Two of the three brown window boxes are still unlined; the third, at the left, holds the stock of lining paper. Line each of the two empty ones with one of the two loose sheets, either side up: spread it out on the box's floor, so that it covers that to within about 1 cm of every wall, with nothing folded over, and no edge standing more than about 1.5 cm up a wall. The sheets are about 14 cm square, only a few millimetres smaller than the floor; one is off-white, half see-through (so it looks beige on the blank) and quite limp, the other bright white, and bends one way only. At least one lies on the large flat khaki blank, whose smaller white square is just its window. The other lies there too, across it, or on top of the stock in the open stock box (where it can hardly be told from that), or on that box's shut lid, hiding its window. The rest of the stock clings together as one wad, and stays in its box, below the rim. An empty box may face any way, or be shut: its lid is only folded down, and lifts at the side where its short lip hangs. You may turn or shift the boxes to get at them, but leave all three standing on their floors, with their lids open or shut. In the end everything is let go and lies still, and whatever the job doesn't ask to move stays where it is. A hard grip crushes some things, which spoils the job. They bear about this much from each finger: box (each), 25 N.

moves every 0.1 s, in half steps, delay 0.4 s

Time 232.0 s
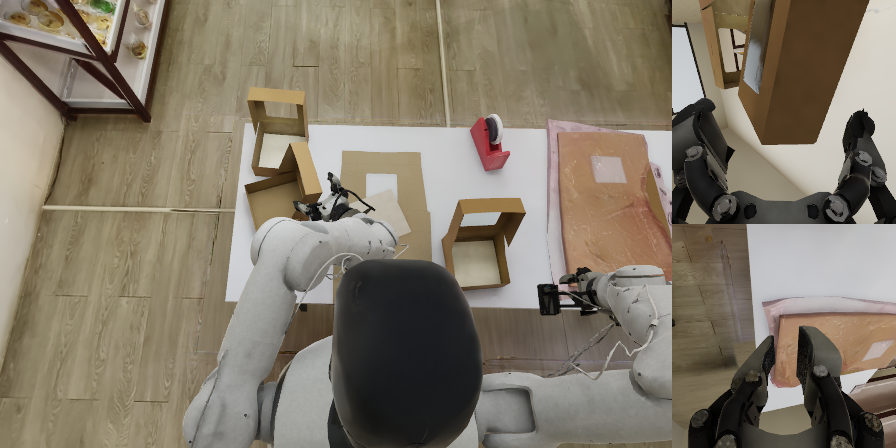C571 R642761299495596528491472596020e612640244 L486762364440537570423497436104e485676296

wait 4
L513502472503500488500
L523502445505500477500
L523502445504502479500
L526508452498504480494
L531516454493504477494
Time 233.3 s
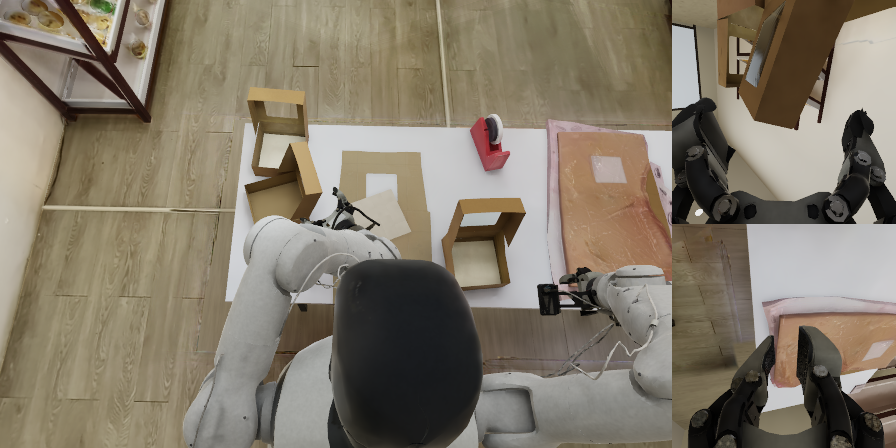C571 R642761299495596528491472596020e612640244 L492764352448547572424512437101e482670295

L533548504470512484488
L532550502468512482488
L531548506468510484488e458532521
L531550504468512486488e466538520
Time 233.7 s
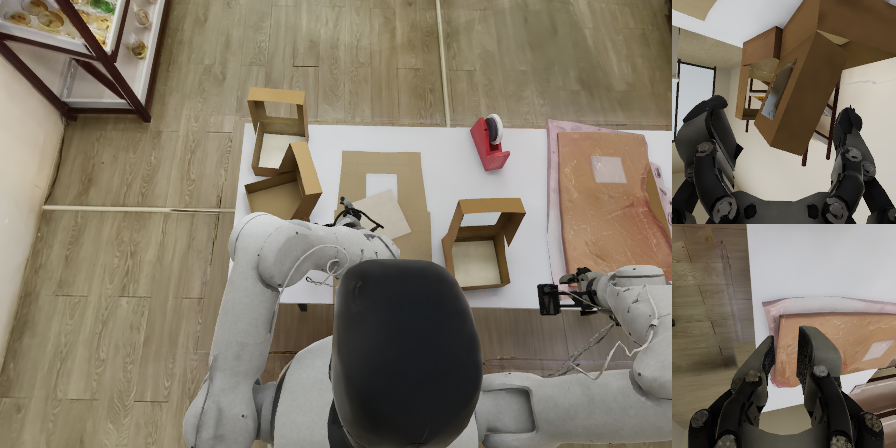C571 R642761299495596528491472596020e612640244 L499772350462566565420512441085e476669297

L534552502468510484488
L532550502466510486488
L531550506466510488488
L531550506466510488488e523536505
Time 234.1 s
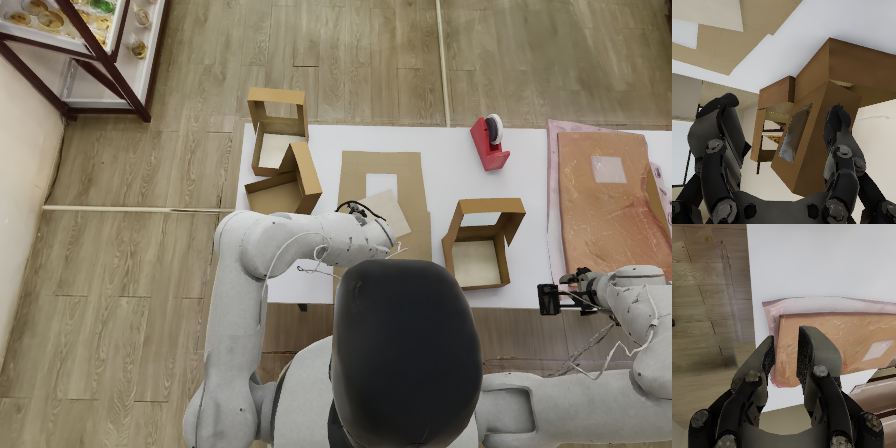C571 R642761299495596528491472596020e612640244 L506781351477583550416508447069e469674300

L529546505469510490488e536532500
L519536510477510495488
L513532506481506494488
L506522503490502497491
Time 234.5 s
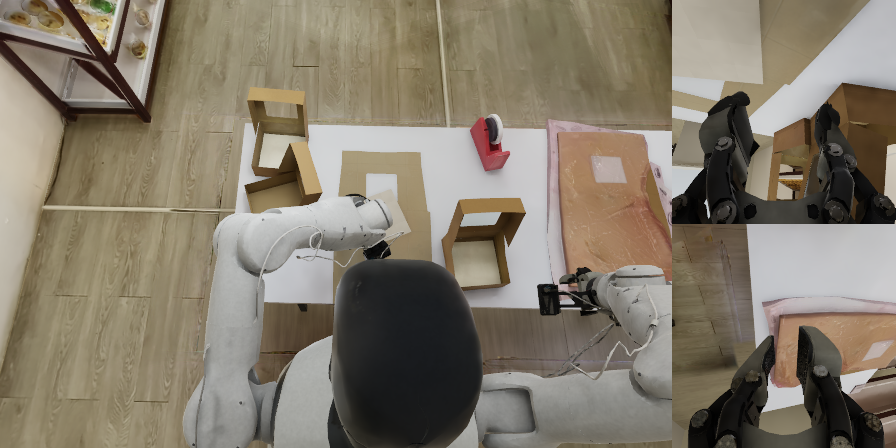C571 R642761299495596528491472596020e612640244 L515793351492596525411504454050e468683303

L504518503492502499490e526514495
L508518501488504497493e530516494
L505516507492504499500
L503514506494502499500
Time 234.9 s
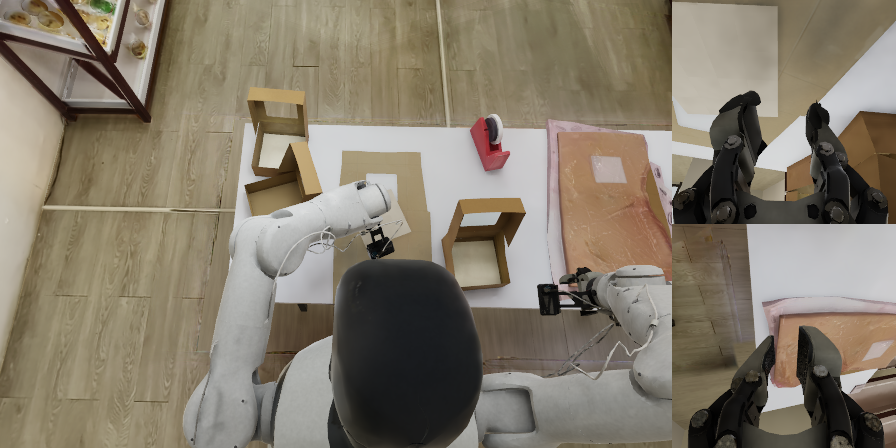C571 R642761299495596528491472596020e612640244 L518798352497599513409503459036e473688303

L506514501492502499500
L506514501494504499500
L504514501494502499500
L504514501494502499500
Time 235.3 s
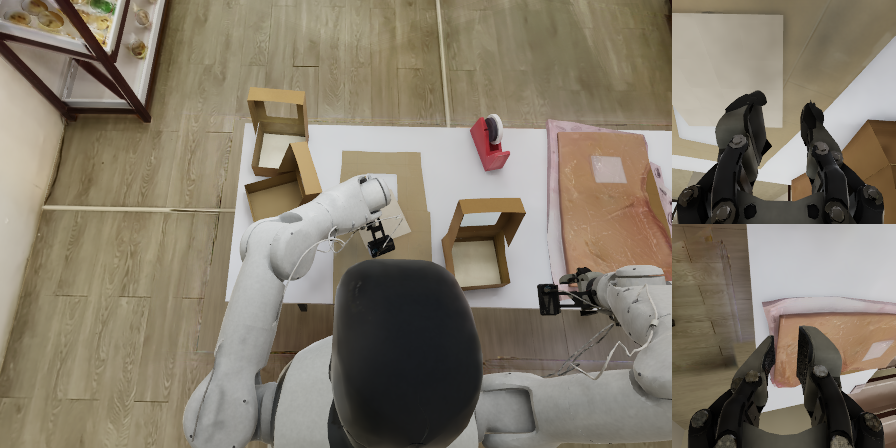C571 R642761299495596528491472596020e612640244 L520800352499600506408501461029e477692303

L502508502
L500504500
hold
hold
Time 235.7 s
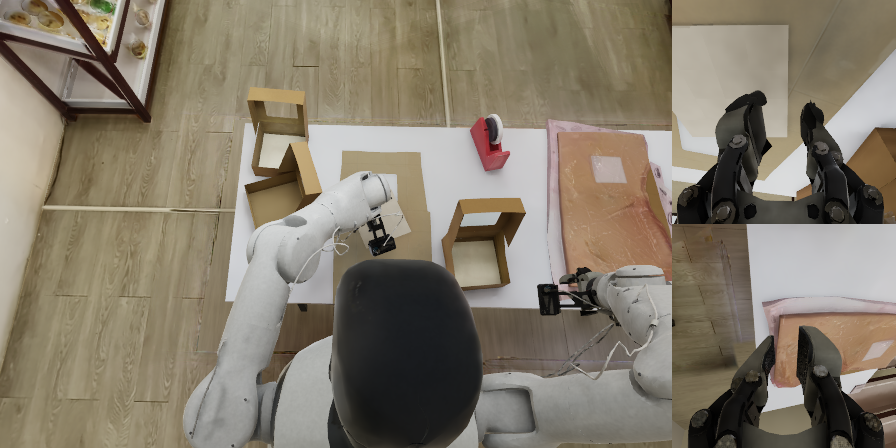C571 R642761299495596528491472596020e612640244 L521803352501600500407501462029e479695302

L500508500
L500512500
L500514500
L500514502
L500514502
